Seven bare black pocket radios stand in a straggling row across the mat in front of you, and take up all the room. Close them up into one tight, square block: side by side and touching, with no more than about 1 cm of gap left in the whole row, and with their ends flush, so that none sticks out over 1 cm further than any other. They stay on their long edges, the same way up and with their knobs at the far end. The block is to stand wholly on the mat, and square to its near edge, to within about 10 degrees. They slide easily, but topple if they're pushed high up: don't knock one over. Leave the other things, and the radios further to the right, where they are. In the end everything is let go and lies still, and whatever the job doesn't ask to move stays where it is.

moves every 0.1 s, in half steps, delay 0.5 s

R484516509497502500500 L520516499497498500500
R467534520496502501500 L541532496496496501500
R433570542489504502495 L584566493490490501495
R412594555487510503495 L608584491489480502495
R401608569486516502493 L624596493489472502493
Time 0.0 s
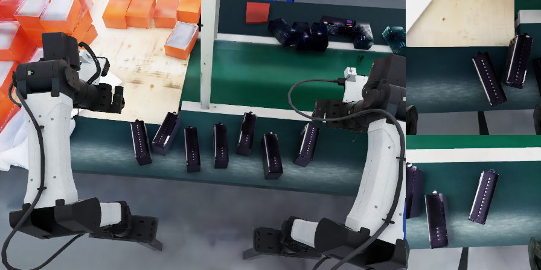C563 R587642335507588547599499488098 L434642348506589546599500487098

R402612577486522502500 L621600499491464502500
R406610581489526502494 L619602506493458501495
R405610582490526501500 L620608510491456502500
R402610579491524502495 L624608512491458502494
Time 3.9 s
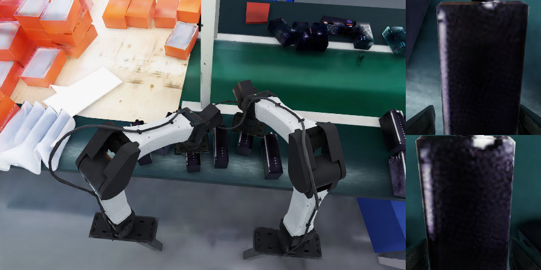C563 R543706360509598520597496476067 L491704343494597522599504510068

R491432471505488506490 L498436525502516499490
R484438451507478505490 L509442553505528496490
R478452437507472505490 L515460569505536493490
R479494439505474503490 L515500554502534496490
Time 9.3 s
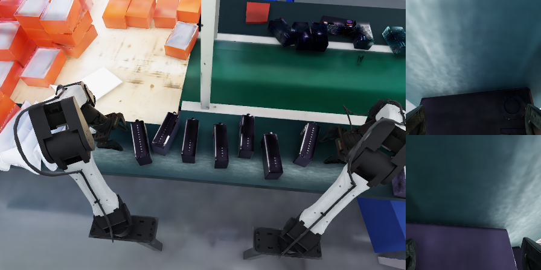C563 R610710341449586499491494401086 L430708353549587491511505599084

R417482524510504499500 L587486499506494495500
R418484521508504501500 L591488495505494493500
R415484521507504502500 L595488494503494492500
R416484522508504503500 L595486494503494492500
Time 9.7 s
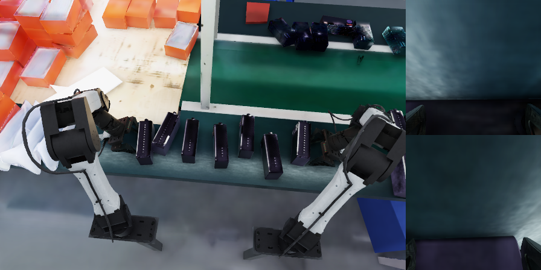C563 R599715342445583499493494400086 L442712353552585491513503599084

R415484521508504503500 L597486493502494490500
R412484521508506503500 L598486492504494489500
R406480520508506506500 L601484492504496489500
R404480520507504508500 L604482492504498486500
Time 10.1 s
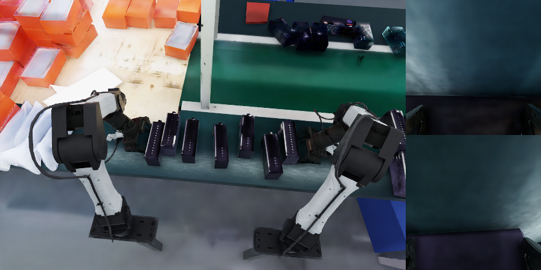C563 R587714344446584500493495400086 L454712353550586492513502599084

R408476519506506510500 L601478492503498485500
R408474519506504510500 L597476490504496483500
R405472516506504513500 L594472490504498483500
R404470514506502513500 L594468493506498482500
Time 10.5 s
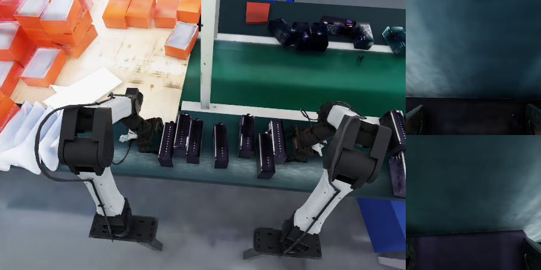C563 R576714346449586500493496400086 L465713352547588493511502599084

R418470512507502515500 L585468495506502482500
R418468512507502520500 L585466495503502476500
R420470511507502526500 L586464492501502470500
R420470511506502529500 L586464492500502466500
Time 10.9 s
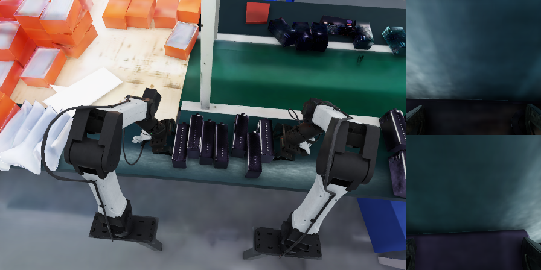C563 R565714347451587500492496400086 L476713351546589493510503599084

R420470511506502532500 L587462494501504465500
R420470511506502532500 L587462494501504462500
R420470511508502533500 L587462494501504462500
R420470511508500533500 L587462494501504462500
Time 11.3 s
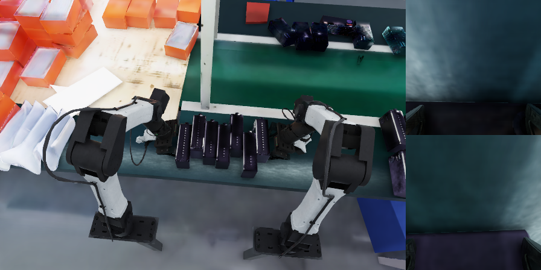C563 R563714348458591501492497400086 L478713350539592495509502600084

R418470512508500533500 L587462494501504462500
R418470512508500533500 L587462494501504462500
R418470512508500533500 L587462494501504462500
R437470510508500533500 L567462495500504460500
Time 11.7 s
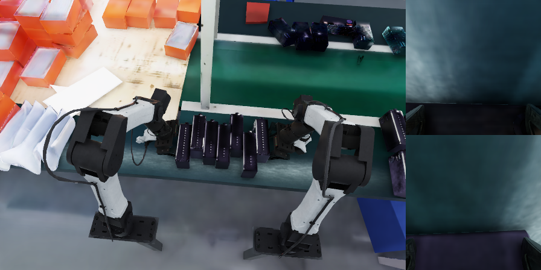C563 R563714348459591501491497400086 L478713350537593495508502600084

R454470508508500533500 L548462498500504460500
R490464504506496532500 L513454500501508465500
R524456500506492529500 L476448502501512467500
R534420494504476507500 L465412499506528489500
R542396487503458482500 L456384495510544515500
R518392469505438464500 L483376475515564532500
R498396452506426452500 L502388453517576544500
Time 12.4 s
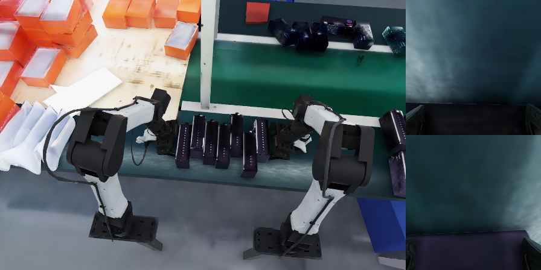C563 R563714348459591501491497400086 L478713350537593495508502600084

R479418433511418451490 L521426426516584547500
R475434432518414453490 L529452420518584548500
R478450437525414455488 L531462429525584544495
R479460439527414458493 L535458443534582539495
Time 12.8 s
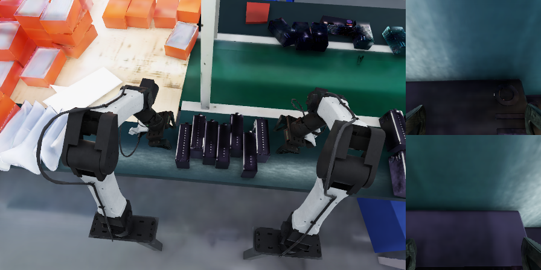C563 R569702350456590500499500400086 L474701354542590493518499598084

R478464447533414461490 L537454457542582533493
R478462456539414466493 L540450463548582528500
R476462463545416472490 L542450469551582522494
R474460473550416475493 L545450472553582518500
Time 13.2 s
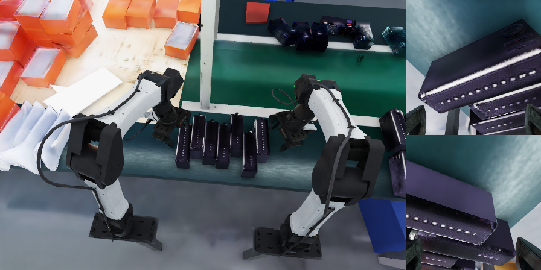C563 R563690342477597494539504408076 L483690345521597488558498582083

R469460479552418481490 L548448477554580511495
R467460483554418485493 L554450483555578505500
R472466492546432489494 L544458493548564501500
R479470503542446493500 L533468501541550499500
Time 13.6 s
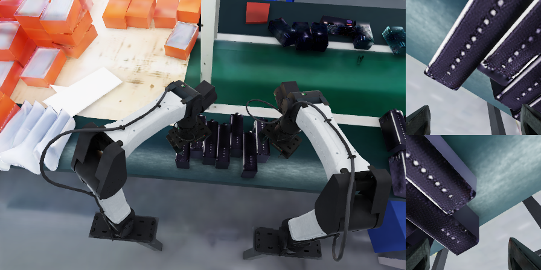C563 R556685331493600501574506433063 L493685335503600499587498548075

R488480513530466495500 L515478511531530499500
R494488518520480496500 L504484517523518499500
R497490521516490497500 L499486520517508498500
R497492521514492498500 L497488515514506498500
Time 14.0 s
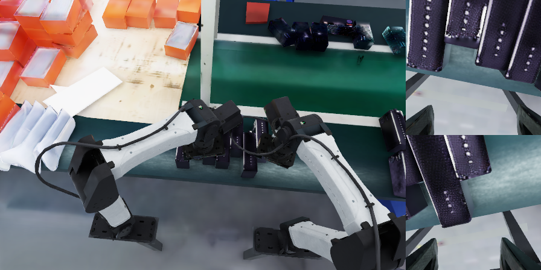C563 R550679323495598520595511470051 L503679326503598519600496507070

R497492521514494498500 L498488513513504497500
R499492520513496500500 L498488513513504497500
R497492515510496499500 L499488511510502496500
R498492510508498501500 L501492507507502496500
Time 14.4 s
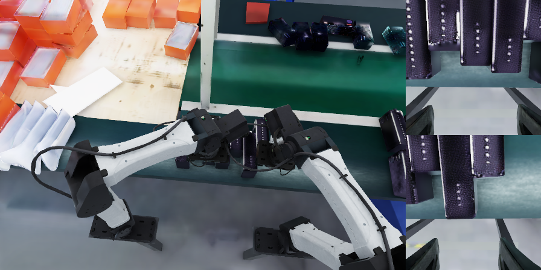C563 R549677321493596528598511487050 L506677325506596528600497492070

R500494506 L501498504
hold
hold
hold
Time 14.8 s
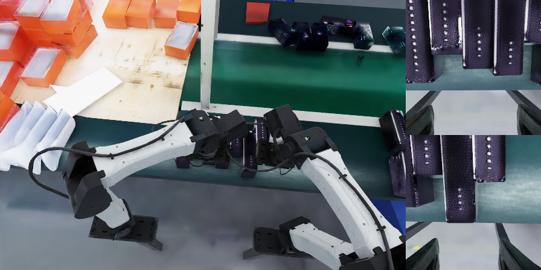C563 R548677323493595531599511489050 L505676326506595531599497490070

hold
hold
R501522486 L502520493499498498504
R501542473502500499500 L507540486502498496500
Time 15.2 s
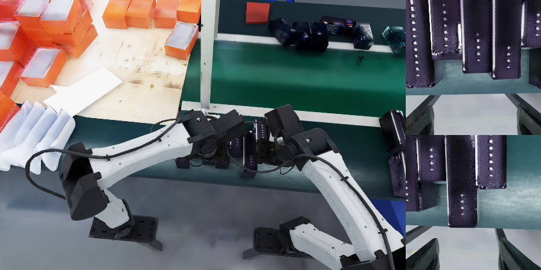C563 R548676324492594534599512491050 L505676327507594533599496489070

R498582452504498499500 L513582475503496492514
R496606443508498501500 L523608472505494485512
R498616467510502502500 L526620488506492482509
R497612500510506505500 L533614508507490481500
R493572553512508505500 L540576540507492481500
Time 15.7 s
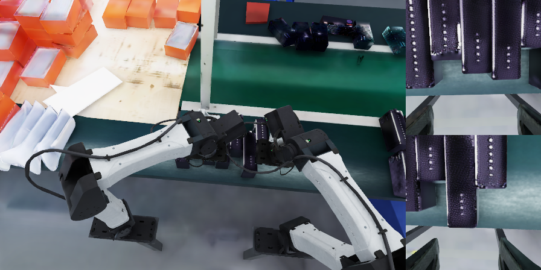C563 R548678323492594533599511491050 L505677326507594533599496489072

R490540586514506507500 L540552558507494483500
R489506613514506507500 L533524575505494488500
R488492621514502507500 L524514574502498493500
R484476625515498508500 L520508570
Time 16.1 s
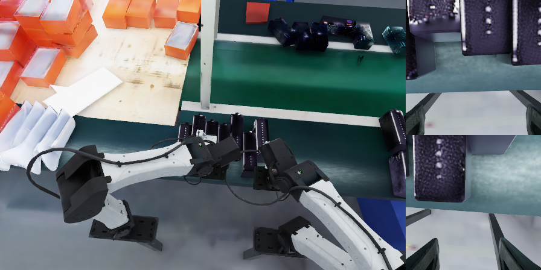C563 R549697311493595532600509496050 L503696320507594533599497488086

R481468638521498509500 L524500577
R484468617521498509500 L523496570502500493500
R486472594518498508500 L523496557502500493500
R491476563517498507500 L521498537502502493500
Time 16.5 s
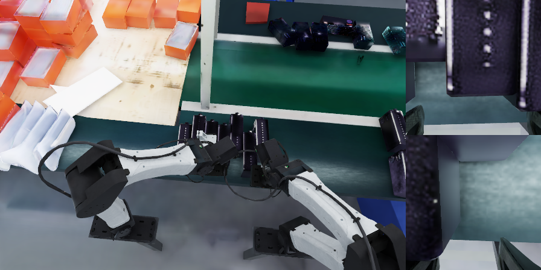C563 R550709318496596529599507491050 L506704327511593536599491491087

R491480548514498507500 L522498531503500495500
R493478543515500505500 L521496530505498493500
R493478543515500505500 L519498528505498493500
R493478543515500505500 L519496528505498493500
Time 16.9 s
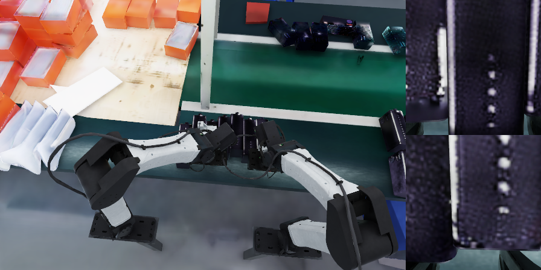C563 R549708332495595530599508492050 L506705336511593534599492491087

R493478543515500505500 L519496528505498493500
R491478542515502505500 L518496527505496493500
R493480535512502505500 L515494521506496495500
R494486524508502503500 L510494515506498495500
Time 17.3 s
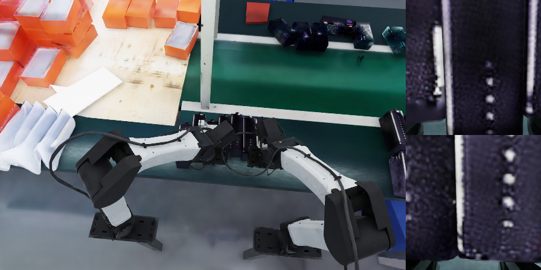C563 R549708333494595530599508493050 L506705336511594533599492490087

R496492514 L508494509505498496500
R498498504 L504496507
L501496504
R500502497
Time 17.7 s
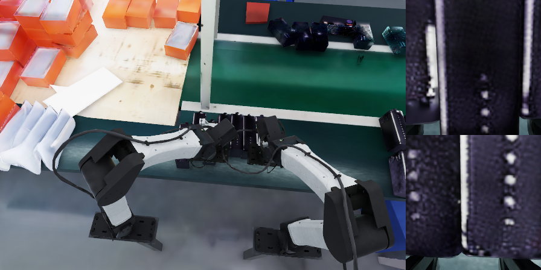C563 R549707336493594533599510493050 L508706338512594533599491490087

R502502496
R502502496
R502502496
R502502496
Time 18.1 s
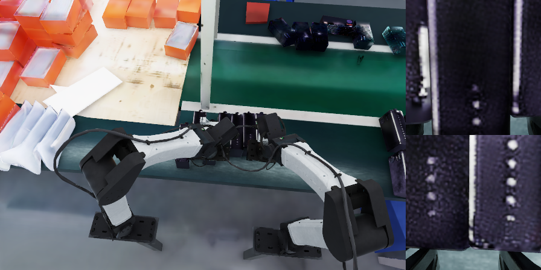C563 R548705339492593537599512494050 L509705339513593535599489490087

R502502496
R502502496
R502502496
R502502496
R502502496
R502502496
R502502496
R502502496
R500502497
R500500487 L497498479
R499496477 L496494459
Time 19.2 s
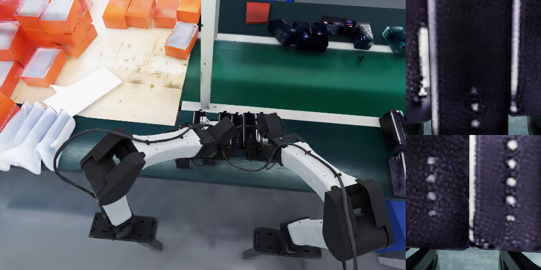C563 R548705339492593537599512493050 L509705340513593535599489491087

R496488456499500498494 L492486412498500501506
R496480435499500498494 L487482366497502500506
R488484415496498498494 L467490343491502502506
R482502399489498496500 L443502348488500508500
R461532412482500494500 L408524394486496512500
R446550428481502493500 L383540432486494515500
R456556464482504492500 L390548476487494516500
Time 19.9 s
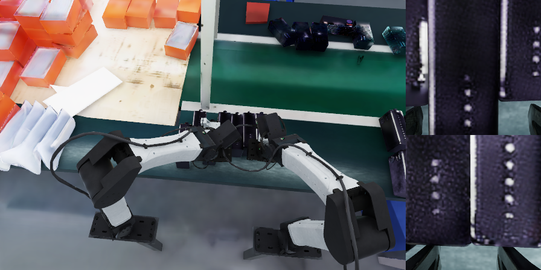C563 R548704339492592538599512492047 L510703338514591539599489492089

R475556493485506492500 L412548502488498513500
R503538521492508494500 L451538526489502512500
R513516539497506497500 L478532535489510509500
R516502537 L498526541487514506500
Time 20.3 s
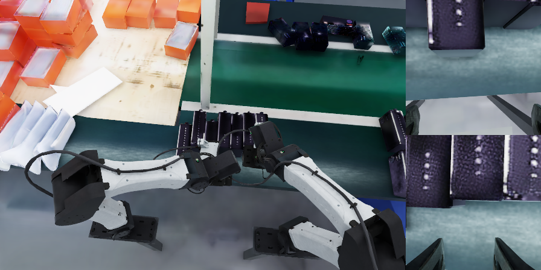C563 R540698331488590543599515496041 L507698317520589541598484488095

R512504524 L510524545484516506500
R505510506495492497500 L518518551487516503500
R504514499492490497500 L523512554490518501500
R504512499492492497500 L522508553493514498500
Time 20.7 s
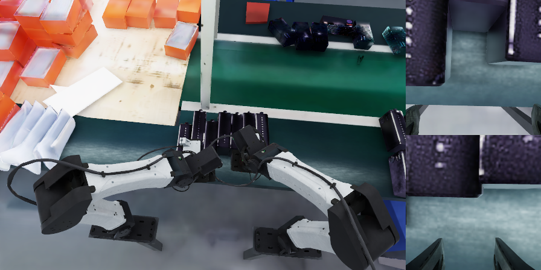C563 R535705332491593537599512493041 L495702323513590542599487497095

R505508503493494495500 L522504547495514497500
R505506506496494495500 L522502529496512495500
R507506505496494495500 L520502514496512495500
R507506499497496497500 L517504501496510495500
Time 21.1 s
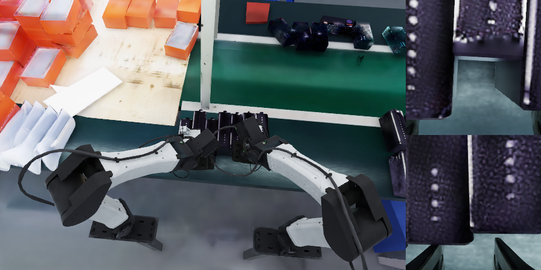C563 R536704338492591540599513490041 L494704333510592539600491497095

R506506495497496497500 L516506497496510495500
R505504493 L516506497496508495500
R505504493 L516506497496508495500
R505504493 L516506497496508495500
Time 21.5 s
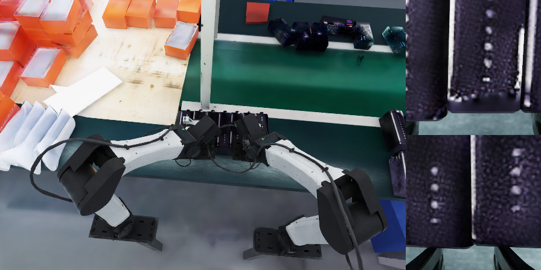C563 R536705340492592538599513491041 L495704341510592537600492495095

R505504493 L515506495496506495500
R505504493 L510504496496504495500
R503504495 L507502496
R505504496 L503502495
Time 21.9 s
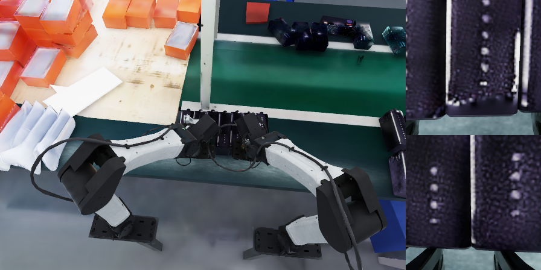C563 R536705340491592537599513492041 L496704341510592537599492494095

R503504495 L500502494
R503504495 L499502496
R502504496 L498502494
R502504496 L496502495
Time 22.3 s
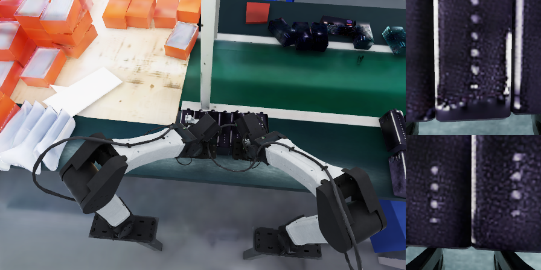C563 R536705340491592537599512493041 L497705341512592536599490491095

R502504496 L496502495
R502504496 L496502495
R502504496 L496502495
R502504496 L496502495
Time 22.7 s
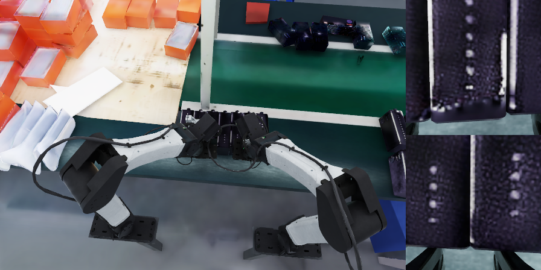C563 R536705340492593537599512493041 L498705341514592536599489491095

R502504496 L496502495
R502504496 L496502495
R502504496 L497502497
R502504496 L497502497
R502502496 L497502497
R500502497 L497502497
L497502497
L497502497
R500492487 L497492487
R499484477 L496484477
R504450470503500500505 L494450471503500500500
R509418468506502500505 L491418468506500498500
R520378483511504501517 L487376491513498497493
R528352502516506500515 L478354511517498498493
R537340515517506498521 L468350525518496503490
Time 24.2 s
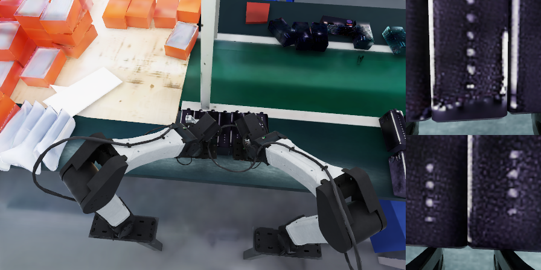C563 R537706339492593536599511493041 L497705341513593535599490491095

R547344515516506497514 L460358524518498508493
R541380504509502495513 L456392517513498512494
R531412497506498495506 L458422510509500513500
R516452488 L465462499505500512500
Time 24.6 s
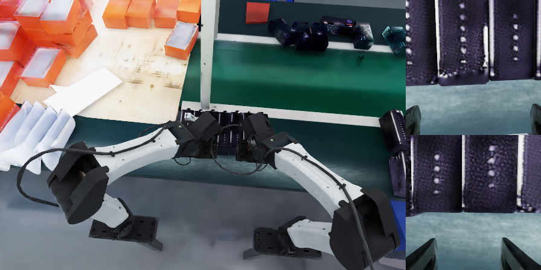C563 R539694336492592540599511493056 L498692338517591538598486489091

R509472489 L470484496502500511500
R502478493 L479494497502500509500
R499476498 L484492500504500505500
R497474503507498502500 L487490503505500503500
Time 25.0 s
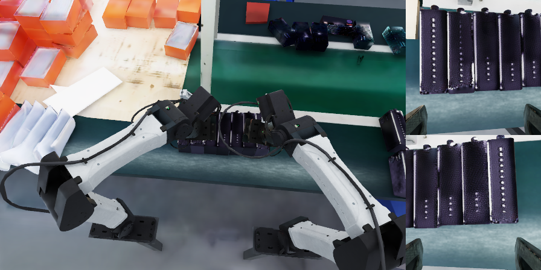C563 R544672341494587549599513489076 L498671343519587546598484489082

R497472505507498502500 L488488505507498502500
R497474505507500502500 L490490504
R497482503 L493492501
R499494498 L496496501
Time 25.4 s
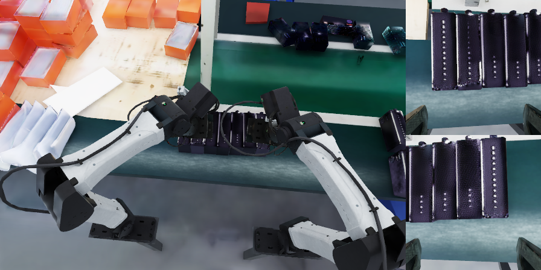C563 R547670339496588546599510490079 L495667343516588546599488489081

hold
L500504500
L502504499
L502504499
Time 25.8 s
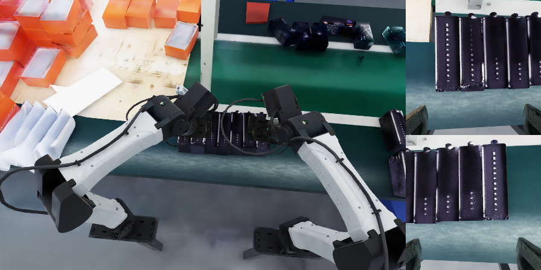C563 R546667340495587549599511491079 L493666343515587548599489489081

L502504499
L502504499
L502504499
L502504499
L502504499
L502504499
L502504499
L500504500
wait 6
